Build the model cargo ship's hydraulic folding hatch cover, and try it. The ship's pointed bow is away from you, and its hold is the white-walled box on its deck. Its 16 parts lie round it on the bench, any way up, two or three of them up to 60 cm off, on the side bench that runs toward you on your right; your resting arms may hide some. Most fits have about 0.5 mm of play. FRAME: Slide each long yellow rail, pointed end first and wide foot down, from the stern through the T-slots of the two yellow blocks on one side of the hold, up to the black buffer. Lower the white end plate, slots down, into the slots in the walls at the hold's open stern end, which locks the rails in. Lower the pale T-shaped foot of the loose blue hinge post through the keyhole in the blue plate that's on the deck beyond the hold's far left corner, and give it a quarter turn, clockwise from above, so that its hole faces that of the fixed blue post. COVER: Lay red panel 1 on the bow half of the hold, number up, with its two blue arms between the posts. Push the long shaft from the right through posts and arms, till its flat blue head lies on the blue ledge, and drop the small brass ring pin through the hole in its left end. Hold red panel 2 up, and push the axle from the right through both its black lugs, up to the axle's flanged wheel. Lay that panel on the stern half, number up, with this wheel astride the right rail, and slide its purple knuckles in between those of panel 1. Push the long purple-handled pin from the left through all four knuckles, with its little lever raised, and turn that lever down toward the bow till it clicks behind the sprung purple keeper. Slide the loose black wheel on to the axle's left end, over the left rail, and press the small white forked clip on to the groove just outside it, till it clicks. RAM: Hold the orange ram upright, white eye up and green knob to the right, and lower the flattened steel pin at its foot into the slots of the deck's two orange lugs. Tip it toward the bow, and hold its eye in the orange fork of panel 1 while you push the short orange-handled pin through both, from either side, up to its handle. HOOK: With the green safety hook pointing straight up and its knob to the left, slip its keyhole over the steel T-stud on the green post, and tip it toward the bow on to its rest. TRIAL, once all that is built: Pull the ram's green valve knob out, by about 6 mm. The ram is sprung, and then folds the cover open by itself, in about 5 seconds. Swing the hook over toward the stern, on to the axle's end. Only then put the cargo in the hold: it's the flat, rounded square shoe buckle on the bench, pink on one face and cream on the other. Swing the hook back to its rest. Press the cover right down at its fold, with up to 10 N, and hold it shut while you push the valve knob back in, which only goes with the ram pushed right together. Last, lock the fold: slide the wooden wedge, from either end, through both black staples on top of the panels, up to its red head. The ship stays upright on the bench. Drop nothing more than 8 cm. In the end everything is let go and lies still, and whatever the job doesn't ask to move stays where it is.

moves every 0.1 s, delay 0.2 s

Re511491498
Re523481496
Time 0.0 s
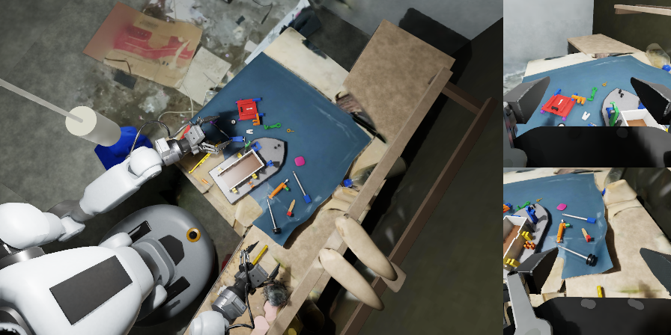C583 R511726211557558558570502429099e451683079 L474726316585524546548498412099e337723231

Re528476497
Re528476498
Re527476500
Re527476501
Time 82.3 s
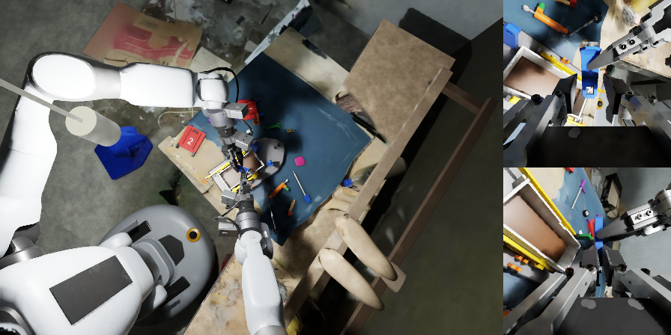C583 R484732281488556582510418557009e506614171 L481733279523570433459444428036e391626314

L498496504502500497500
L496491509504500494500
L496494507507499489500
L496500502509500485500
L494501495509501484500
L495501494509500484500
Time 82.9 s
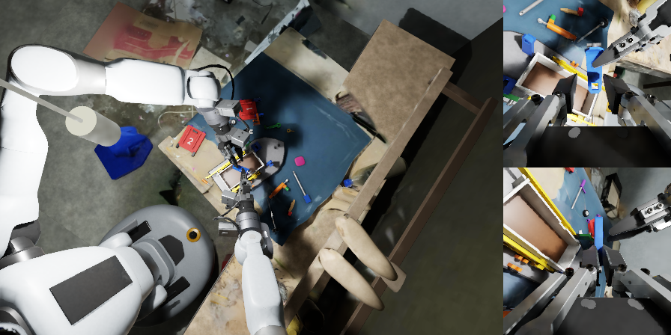C583 R484732281488556582510418557009e506614171 L480732283535572440452459422036e383623316

L495501494509500485500
L494502494509500485500
L495501494509501484500e468511505
L494503495509501485500e470514504
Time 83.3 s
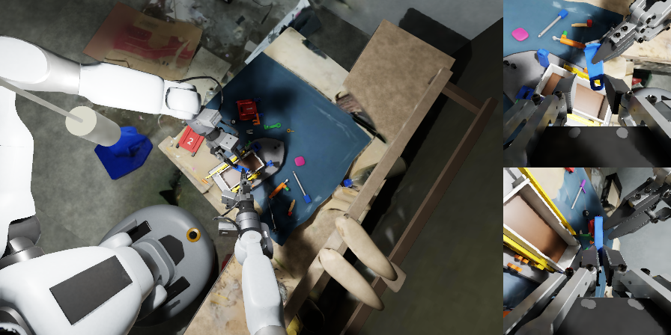C583 R484732281488556582510418557009e506614171 L481732284553570452446484418036e370624319

L496502494508500485500
L496503495508500484500
L494504495509500484500
L493505496509499485500
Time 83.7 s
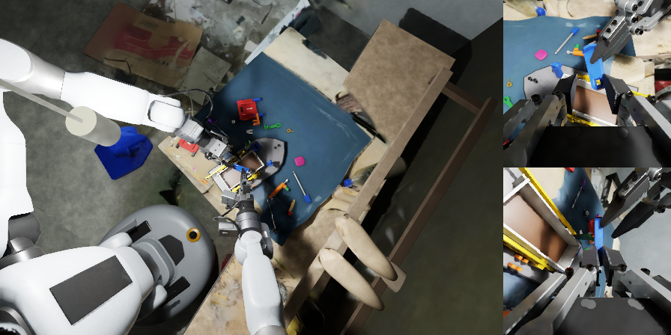C583 R484732281488556582510418557009e506614171 L481732284569561461444510418036e359628320

L494505496508499486500
L494505497508499485500
L494505498509499485500e488521500
L494506499509499485500e490522500
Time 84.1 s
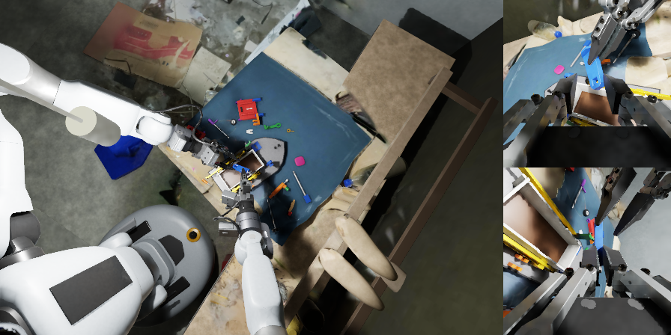C583 R484732281488556582510418557009e506614171 L481732283582548470450535421036e354633320

L496503498509500484500
L496504499509500485500
L496505501509499485500
L496505500509499485500
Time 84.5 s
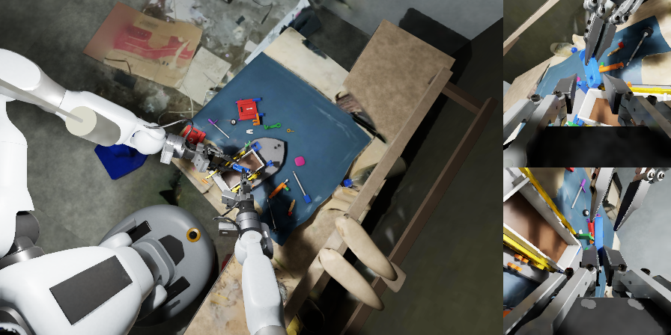C583 R484732281488556582510418557009e506614171 L480733284592531476461557428036e353642320

L496505500509499485500
L497504501509499484500
L497505502509499485500e506530496
L496506502510499485500e506530495
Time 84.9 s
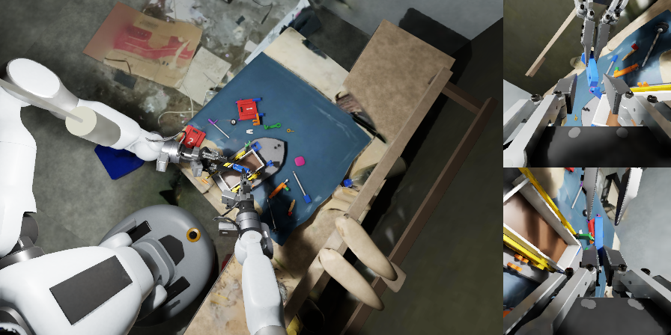C583 R484732281488556582510418557009e506614171 L480732283597511479478575437036e355650319

L497505503506499491500
L499506502
L500500502
hold
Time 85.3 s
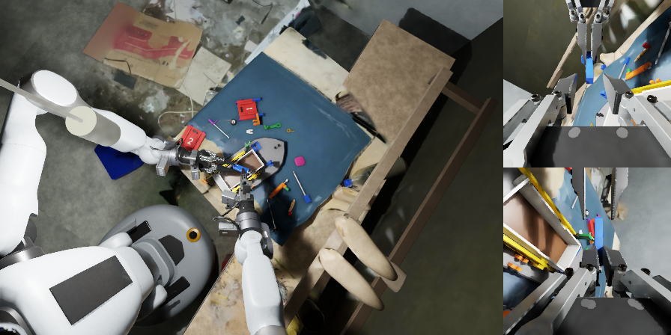C583 R484732281488556582510418557009e506614171 L479733284598500480489582444036e358658318

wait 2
L503501499
L506501499
L507501499
L506501500
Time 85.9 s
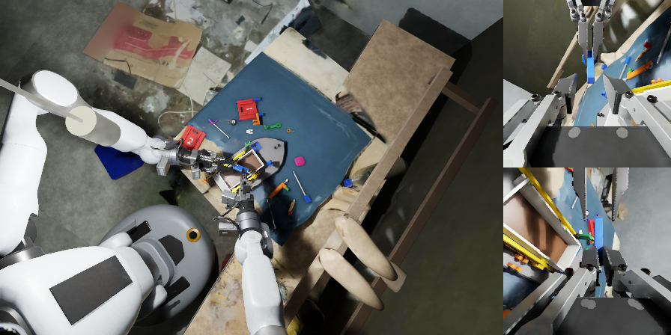C583 R484732281488556582510418557009e506614171 L480733283598499480489582444036e358658318

L507501500
L507501499
L505501500500500500464
L502501501500500500464
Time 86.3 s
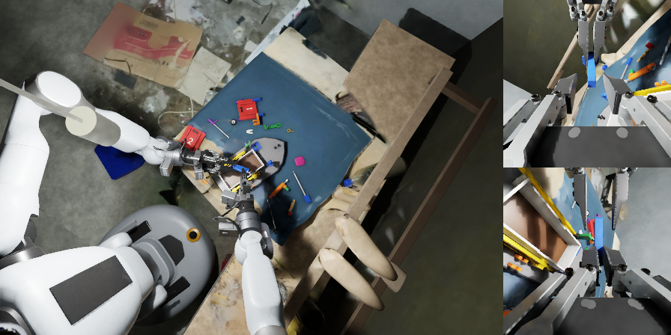C583 R484732281488556582510418557009e506614171 L483733283598499480489582444036e360659318

L500502501500500501476
L500501501500500500492
L500501501500500500492
L500501501500500500492
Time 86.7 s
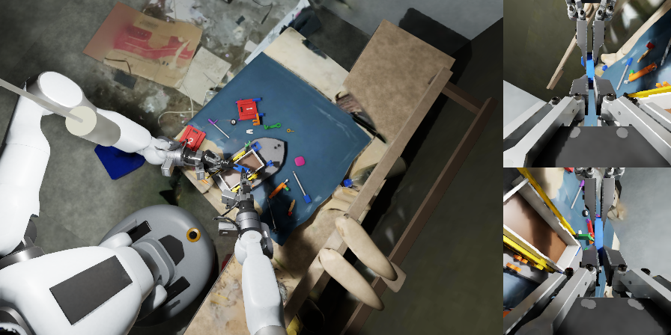C583 R484732281488556582510418557009e506614171 L483733283598499480489582444009e361659318

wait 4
R500500500500500500514
R500500500500500500513
R500500500500500500510
hold
hold
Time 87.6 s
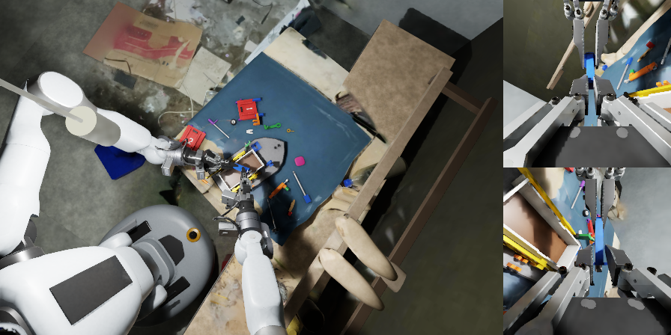C583 R484732281488556582510418557020e506614171 L483733283598499480489582444009e361659318

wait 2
R501495492
R502489484
R503486480
R502486480
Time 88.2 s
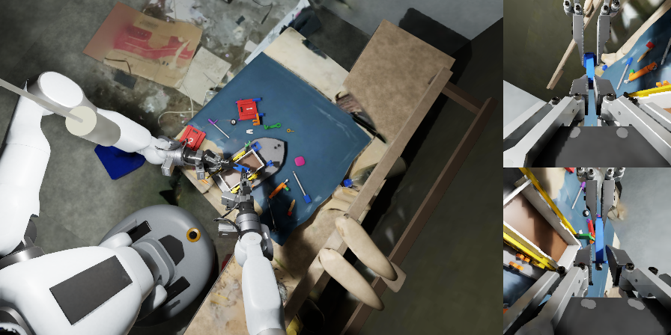C583 R485730278488556582510418557020e507612169 L483733283598499480489582444009e361659318

R501491488
R500497496
hold
hold
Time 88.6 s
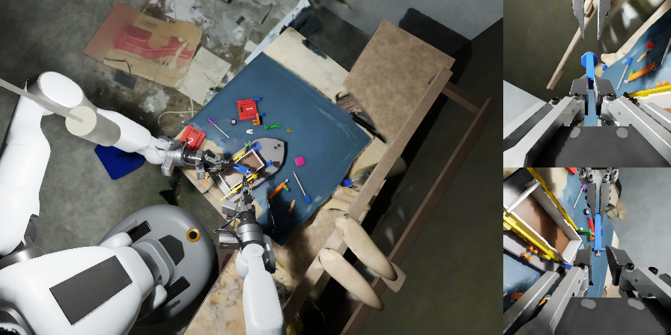C583 R485726273488556582510418557020e507608163 L483733283598499480489582444009e360659318

hold
R501498494500505506540 L497495502501498508492
R503496488499510513540 L495490504503497515492
R502500485498512515528 L500485507503497516492
R502502486498512515509 L506490507503497516492
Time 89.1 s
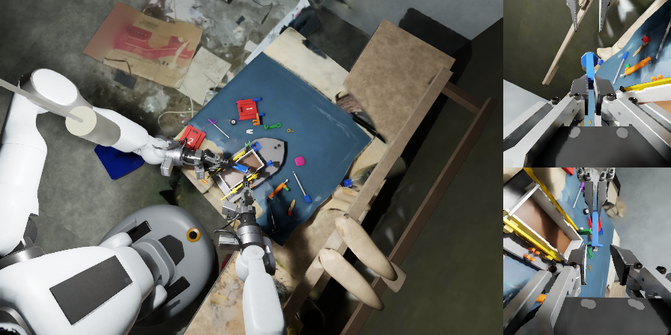C583 R486726271489556582522420556051e507609160 L482733286598512484481582445009e357654319

R501505485498512515500 L508495510503497516492
R502506485498512515500 L510498510503498516492
R501507485498512516500 L511501511504497516492
R502507485498512515500 L512501511504497516492
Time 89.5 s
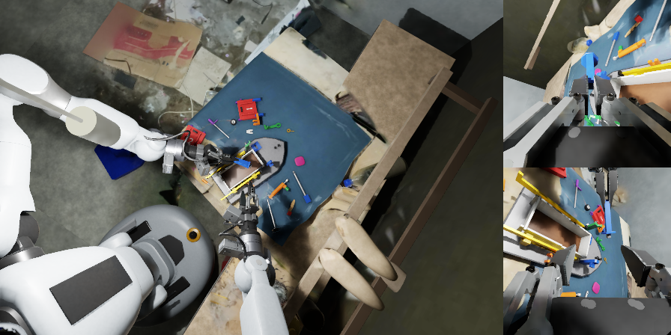C583 R488727265492556582548430552059e509612151 L483734290592538489463576447009e353643320

R502508485498512515500 L512501509504498516492e512488501
R501507486498512515500 L513501511504497516492e516489501
R502508486498512515500 L513502511504497516492
R502507486498512515500 L513502512504497516492
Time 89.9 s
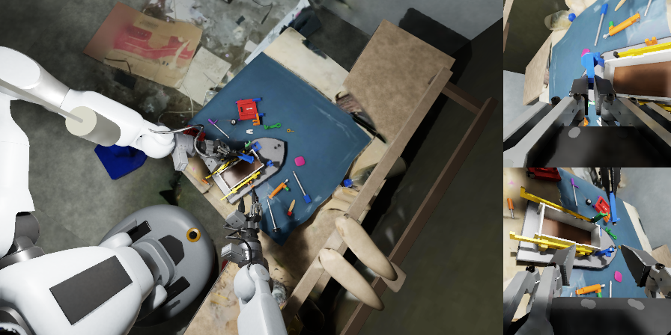C583 R490731258495557582572445543059e510615143 L486737295579561497447567448009e358637320

R502508485498512515500 L512503514504497516492
R502508486498512515500 L513504514505497516492
R502509486498512516500 L513504515505496516492
R502508487498512515500 L513504514504496516492
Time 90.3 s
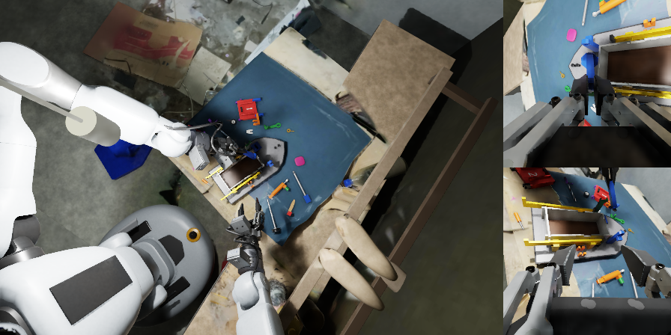C583 R492734252497559581588464530059e510619136 L489740299561579503433554449009e371631319

R503509487498512515500 L513505516504496516492
R502509487498512515500 L514505516505496516492
R502511490498512515500 L513505516505496517492e553482477
R502513493498512515500 L512506516505496517492e554482472
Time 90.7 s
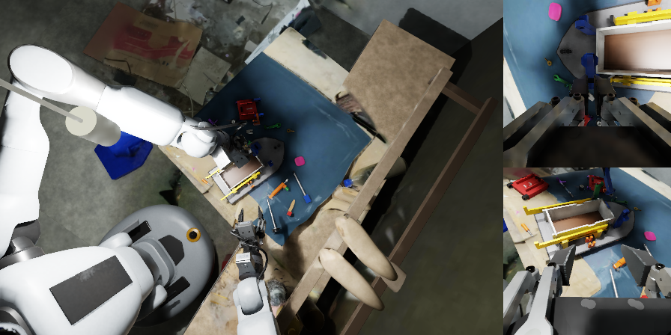C583 R493738246498561579598486513059e510622130 L492743303539592510424538448009e390626314

R502508497499507508500 L512506520506496516492
R502502500 L512507519505495516492
R502500501 L508503513503496509492
L507504511503497507492
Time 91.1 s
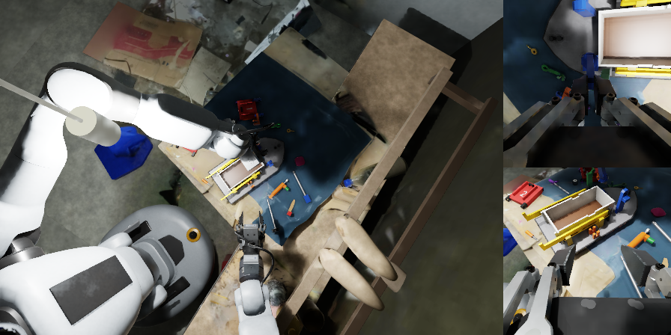C583 R493741244498562578600499503059e510625128 L494747307513598517419520445009e410622304

L503508509503497511492e531504474
L507507506503498510492e532507472
L506501509502498505492
L503502508502498504492
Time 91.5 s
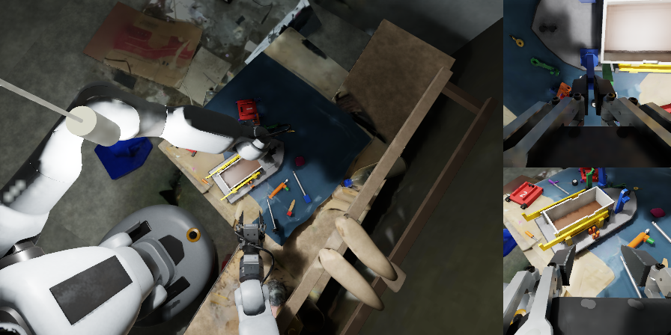C583 R494741244498562578600499503059e510625128 L496750308499598520418511444009e422625295

L501505504502498506492
L502507501502499507492
L503506505502498507492
L503504505502498506492
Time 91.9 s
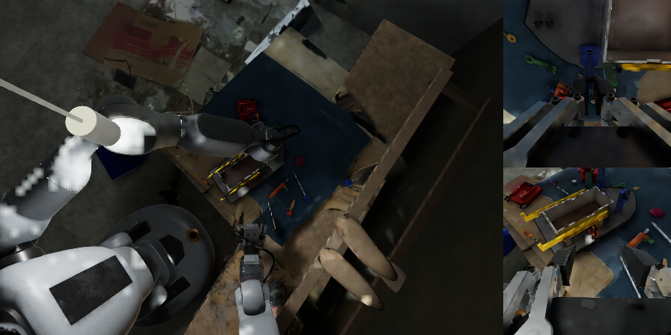C583 R494741244498562578600499503059e510625128 L496752309490597522419505442009e428628289

L503500505501499503492
L502499503
L502498503
hold
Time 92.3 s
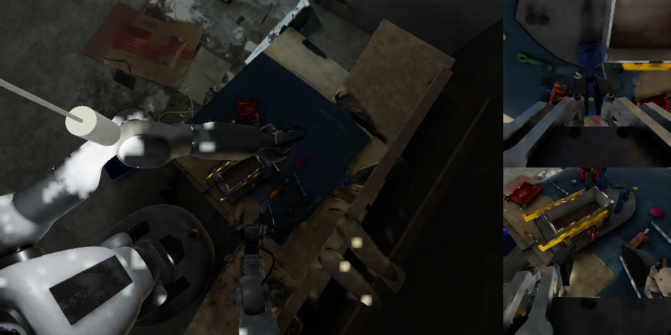C583 R494741244498562578600499503059e510625128 L496753310485596523420501440009e432633285

hold
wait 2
Le493509510
Le487520518
L500502497e485526520
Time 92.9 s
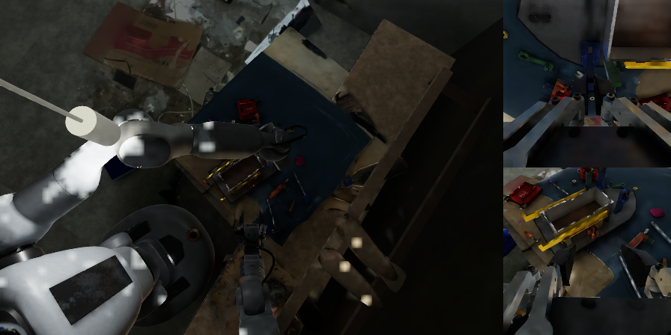C583 R494741244498562578600499503059e510625128 L496752311485596524419502441009e431635286

L500502495e485528517
L500501495e489522511
L500501496
L500501498
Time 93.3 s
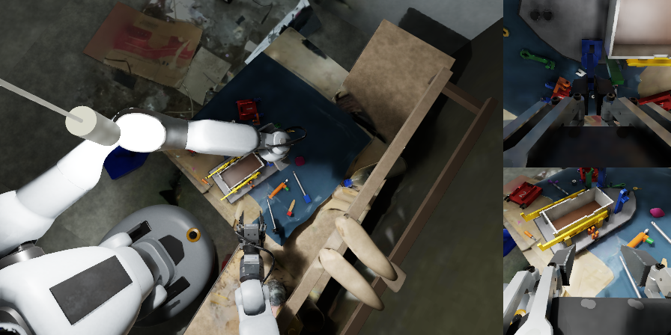C583 R494741244498562578600499503059e510625128 L496752311485596523419502441009e427643292

hold
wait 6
L500503499500500499492
L500505499499501499492
L500507499498502499492
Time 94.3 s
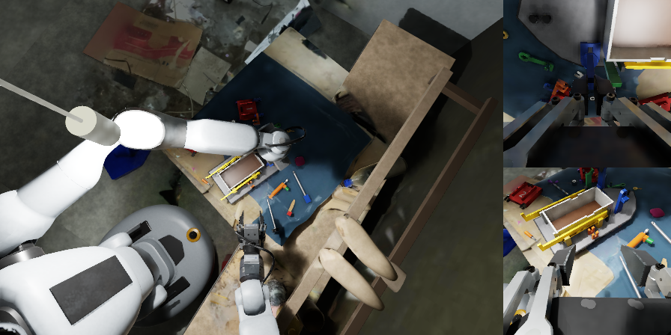C583 R494741244498562578600499503059e510625128 L496753311485596523420502440009e425646293

L501506499
L501504500
L501502499
hold
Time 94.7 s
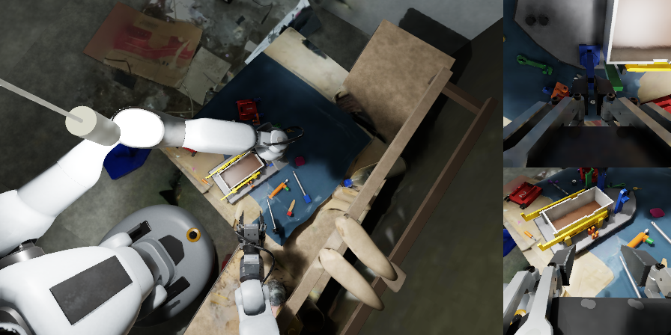C583 R494741244498562578600499503059e510625128 L496755311486597521419501442009e425647294

L502500499
L502500499
L501500498
L501500498
L502499498
L502499499
hold
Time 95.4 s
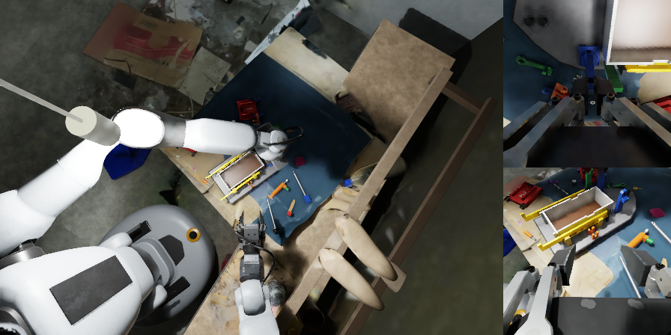C583 R494741244498562578600499503059e510625128 L496755311486597521419501442009e425647293

L502499499
L502499498502500500492
L502499498
hold
L501499502
L501499502
hold
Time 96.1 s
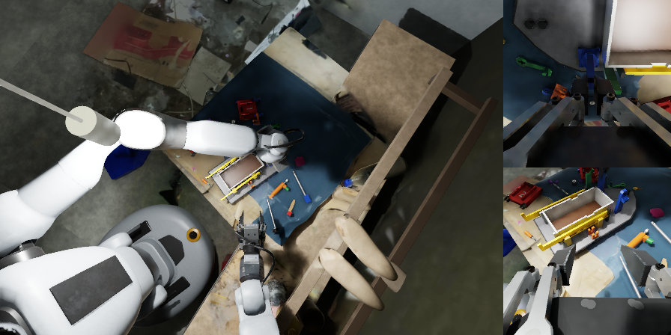C583 R494741244498562578600499503059e510625128 L496755310486596523419502442010e425647293

hold
L501500501
L500502501
L500503501
L499504500
L499504499
L499504499
L499505500
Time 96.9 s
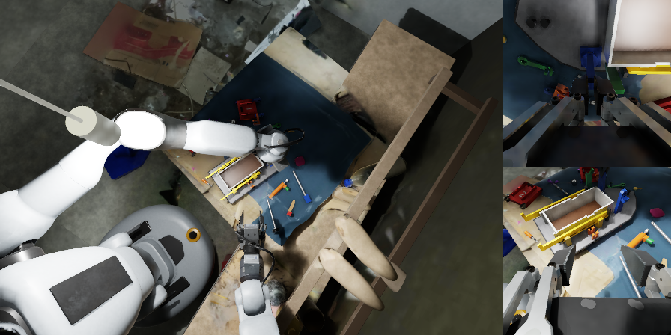C583 R494741244498562578600499503059e510625128 L497756310486596523419502442010e425647293

L499505500
L500500500
hold
hold
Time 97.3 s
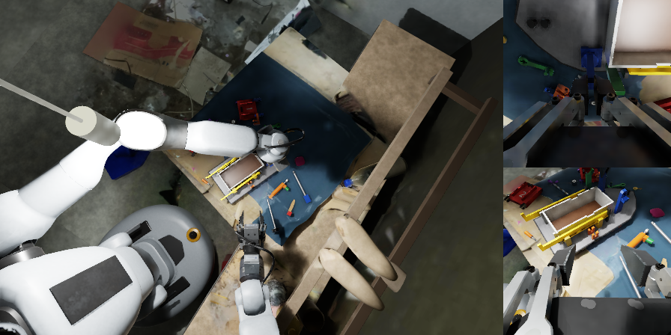C583 R494741244498562578600499503059e510625128 L497756311486596523419502442010e426647292

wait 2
L498501499
L498501499
L498500499
L497500499
L497500499
hold
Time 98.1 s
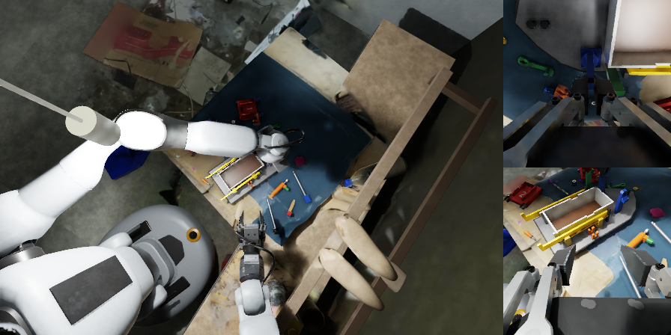C583 R494741244498562578600499503059e510625128 L496756310486596523419502442010e425647292

L500501500
L501501500
hold
L500503499
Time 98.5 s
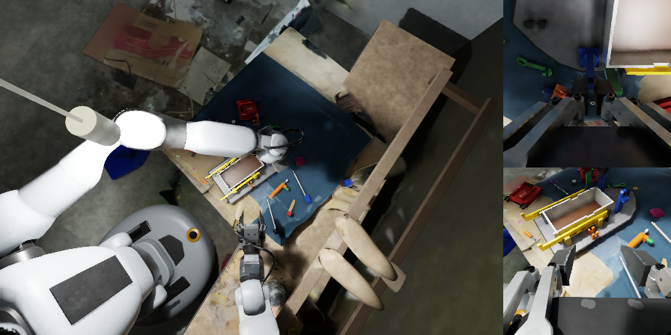C583 R494741244498562578600499503059e510625128 L496756310486596523419502442010e425647293

L500503499
L500502498
L499502497
L499502497
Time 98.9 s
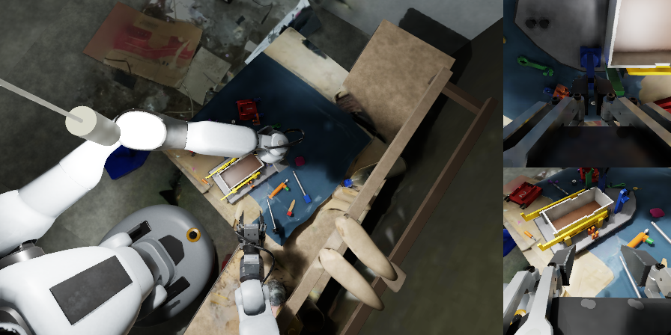C583 R494741244498562578600499503059e510625128 L497756310486596523419502442010e425647292

L499501497
L499500497
L499500497
L500500500
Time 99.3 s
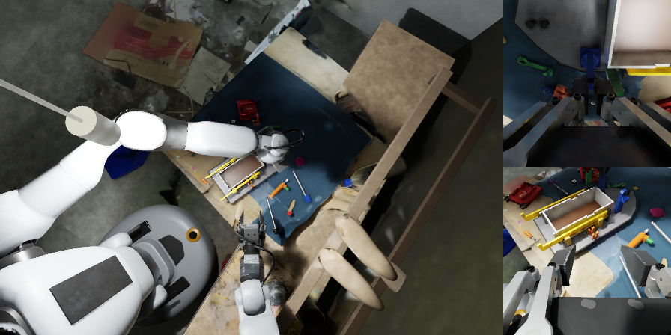C583 R494741244498562578600499503059e510625128 L497756310486596523419502442010e425647292

L500500500
hold
hold
hold
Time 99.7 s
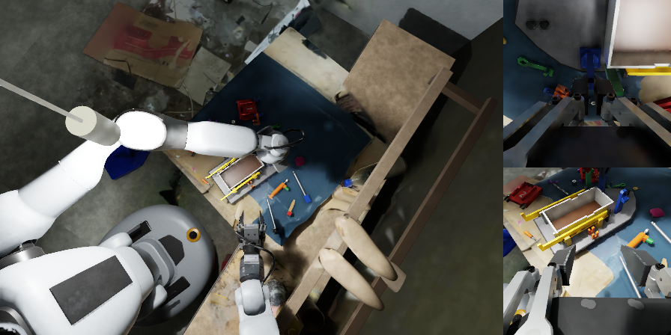C583 R494741244498562578600499503059e510625128 L497756310486596523419502442010e426647292

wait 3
L500501499
L500503500
L500504500
L500504500
L500500500
hold
hold
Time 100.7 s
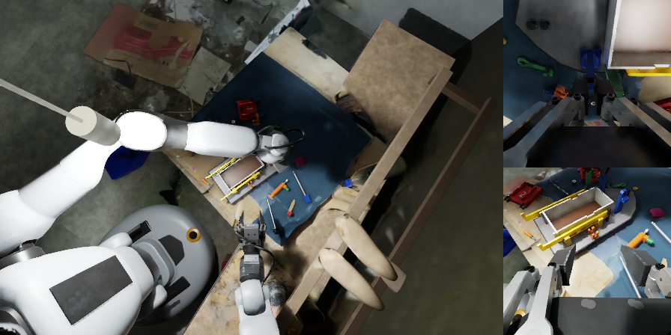C583 R494741244498562578600499503059e510625128 L497756310486596523419502442010e426647292

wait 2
L499500500
hold
L498500501
L498499502
L498499502
L499499502
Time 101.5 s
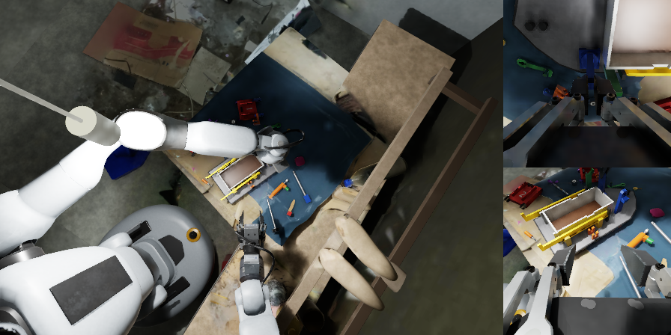C583 R494741244498562578600499503059e510625128 L496756310486596523419502442010e425647293

L500499503
L501499503
L501499504
L500499503
L499499502
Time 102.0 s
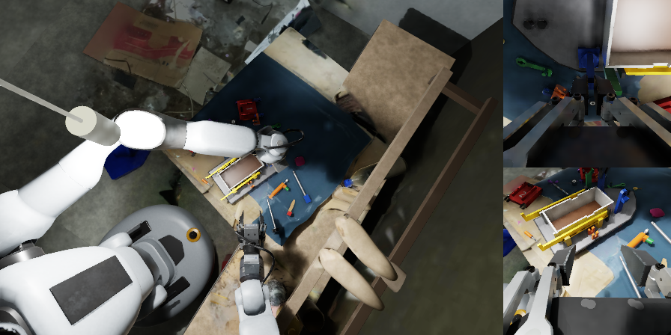C583 R494741244498562578600499503059e510625128 L496756310486596523419502442010e425647293

L499499502
L499499503
L499499502
L500499502
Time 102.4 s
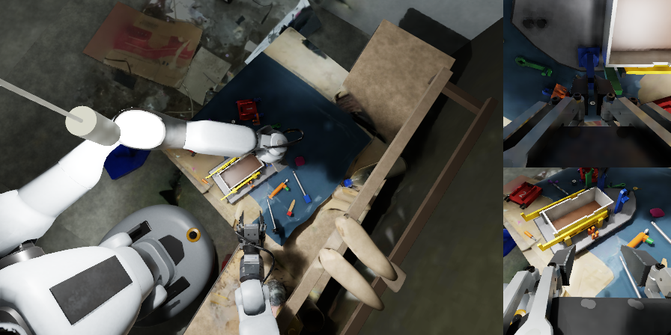C583 R494741244498562578600499503059e510625128 L496756310486596523419502442010e425647293

L500499502
L500499502
L500500500
hold
hold
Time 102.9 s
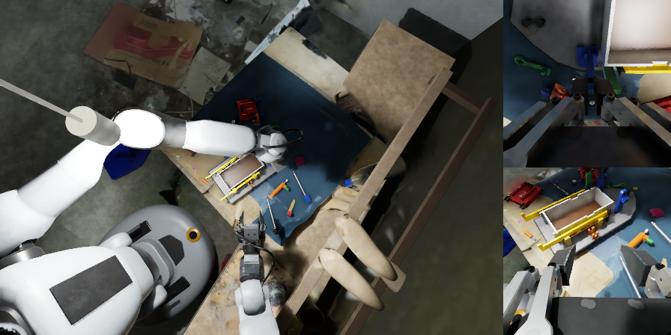C583 R494741244498562578600499503059e510625128 L495756310486596523419502442010e425647293

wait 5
L500501501
L500502501
L500503500
L499504500
L499505500
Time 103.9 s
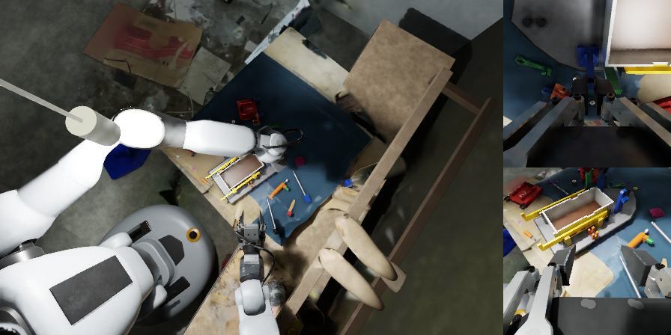C583 R494741244498562578600499503059e510625128 L496756310486596523419502442010e425647293

L499506500
L500500500
L500500500
hold
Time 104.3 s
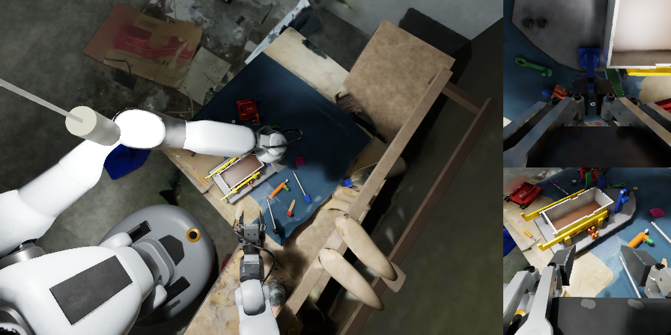C583 R494741244498562578600499503059e510625128 L496757310487596523419503442010e425648293

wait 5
L499500499
hold
L499501498
L498500498
L499500498
hold
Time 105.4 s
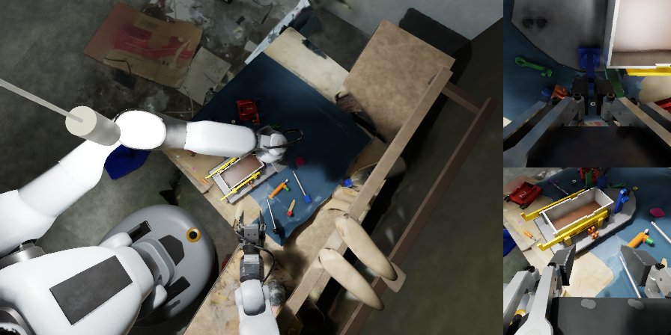C583 R494741244498562578600499503059e510625128 L496757310486596523419503442010e425648293

L500500499
L501500499
L501502499
L501502499
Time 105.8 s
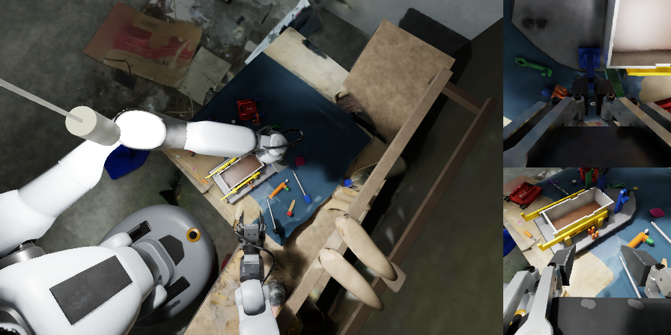C583 R494741244498562578600499503059e510625128 L496757310486596523419502442010e425648293

L502501500
L502500500
L502500500
L503500500
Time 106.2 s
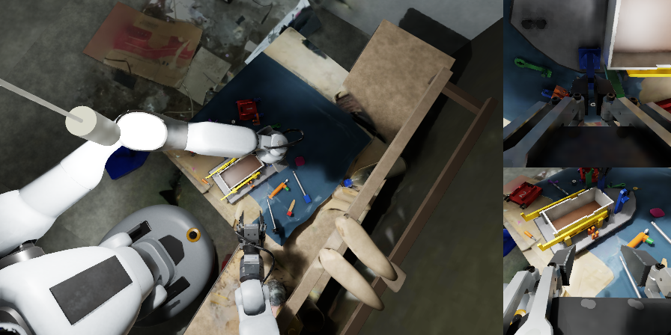C583 R494741244498562578600499503059e510625128 L496758310486596523419502442010e426648292

L502500500
L502499499
L502499498
L501499498
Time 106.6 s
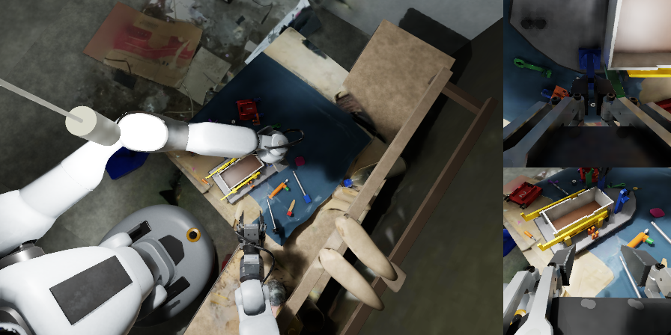C583 R494741244498562578600499503059e510625128 L496758310485596523419502442010e426649292

L501499498
L501499497
L500499497
L500499497
L500499496
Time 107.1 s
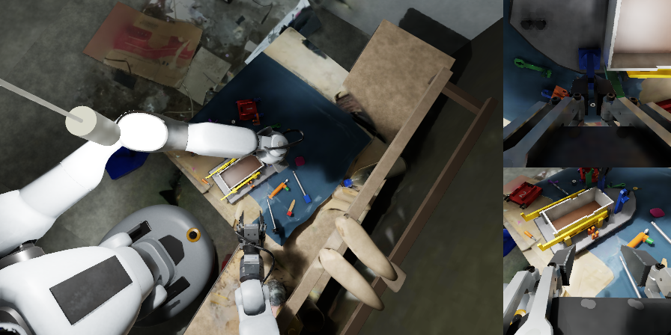C583 R494741244498562578600499503059e510625128 L496758310486596524419502442010e426649292

L499501496
L499501496
L500501496
L500501496
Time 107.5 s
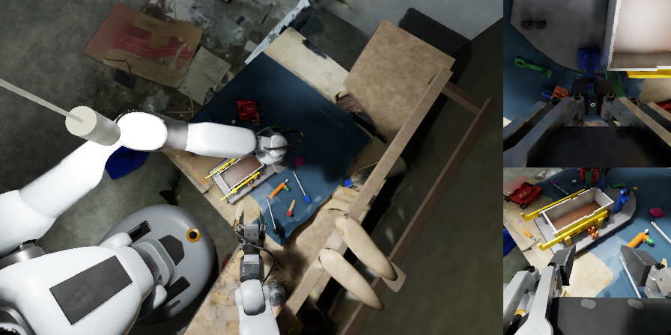C583 R494741244498562578600499503059e510625128 L496758310486596524419503442010e425649292

L500500496
L500500500
hold
hold
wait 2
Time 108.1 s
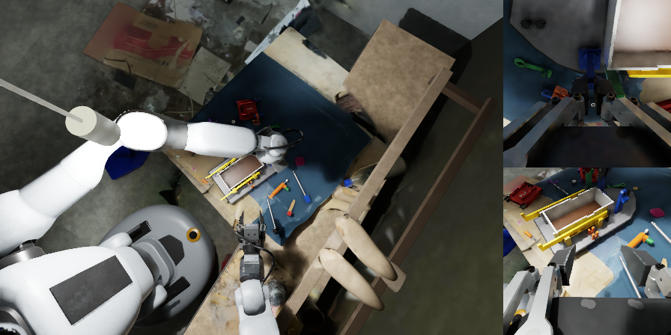C583 R494741244498562578600499503059e510625128 L496758310486596523419502442010e425649292

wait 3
L500501499
L500502499
L500503500
L500504500
L500500500
hold
hold
